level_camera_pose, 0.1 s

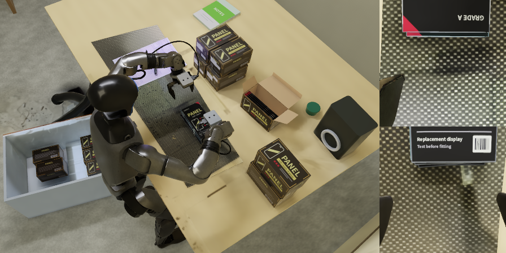R 100 1153 642, -21 91 36, 87 0 49, 81. L -20 1156 859, 21 90 -38, -86 -1 -51, 81. Camera 1239, 1 86 51, 100 -1 0
R525788411479591536587500549081 L495789465521590462414499449081

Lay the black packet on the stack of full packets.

R525786410479591536587501549082 L494787464521590461413499450082
